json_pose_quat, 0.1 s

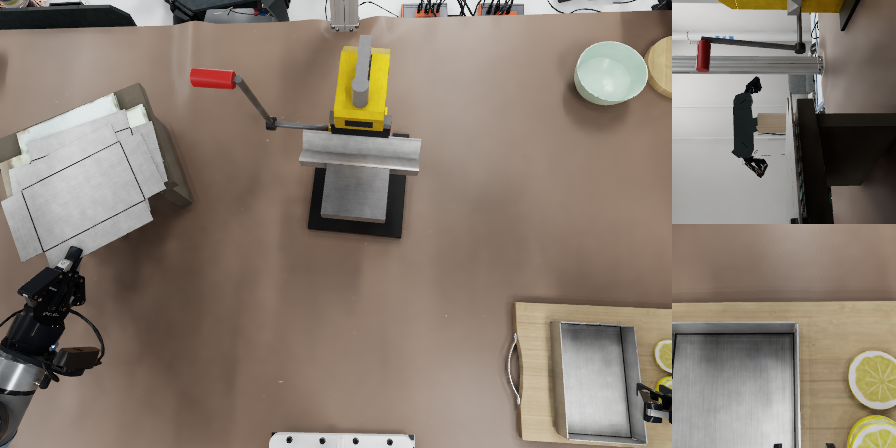R 210 -512 88, 21 -2 -98, -6 -100 1, 32. L 432 442 158, 95 -33 -2, -2 1 -100, 3. Camera 318 -35 833, 23 5 -97, 0 -100 -5
{"right": {"position": [0.210, -0.512, 0.088], "rotation": [0.009, 0.994, -0.029, 0.105], "gripper": 0.032}, "left": {"position": [0.432, 0.442, 0.158], "rotation": [0.406, -0.415, 0.581, -0.570], "gripper": 0.003}}

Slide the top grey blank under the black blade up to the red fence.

{"right": {"position": [0.210, -0.512, 0.091], "rotation": [0.010, 0.994, -0.026, 0.101]}, "left": {"position": [0.432, 0.441, 0.158], "rotation": [0.406, -0.415, 0.582, -0.570], "gripper": 0.000}}
